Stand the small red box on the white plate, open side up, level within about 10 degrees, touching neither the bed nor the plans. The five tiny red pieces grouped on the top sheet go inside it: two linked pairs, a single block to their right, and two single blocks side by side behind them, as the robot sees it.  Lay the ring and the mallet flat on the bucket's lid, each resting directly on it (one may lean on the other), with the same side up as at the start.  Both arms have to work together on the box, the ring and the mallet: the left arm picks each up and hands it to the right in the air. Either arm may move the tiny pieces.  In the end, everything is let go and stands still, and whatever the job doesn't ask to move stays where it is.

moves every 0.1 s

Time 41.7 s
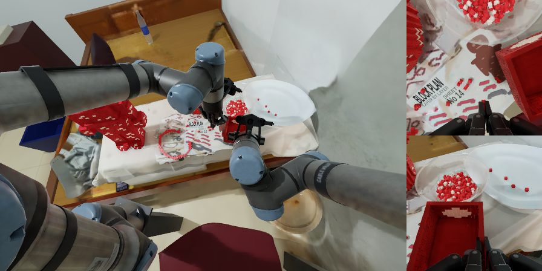C561 R524648330515574566597502477007 L492645339493599492579500438004

L516485500494501505496
L518487500494501504496
L519488500495500504496
L520490501495500504496
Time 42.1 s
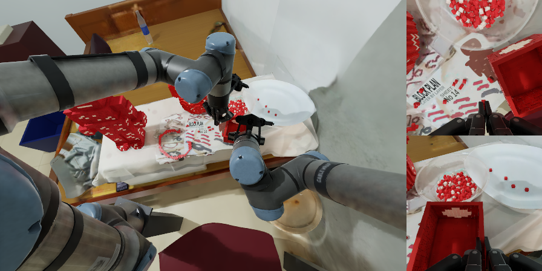C561 R524648330515574566597502477007 L496641339490599488578500438004

L519492501496500503496
L520495501497500502496
L521497501
L522499501
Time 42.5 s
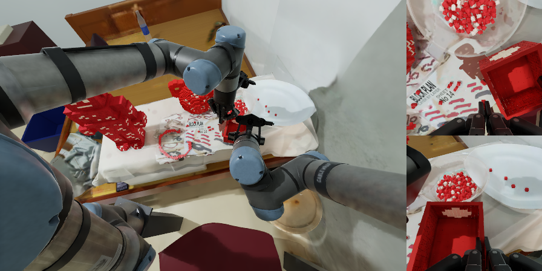C561 R524648330515574566597502477007 L501639339488598485578500438004

L524500501
L523501501499500501496
L523503501
L522504501
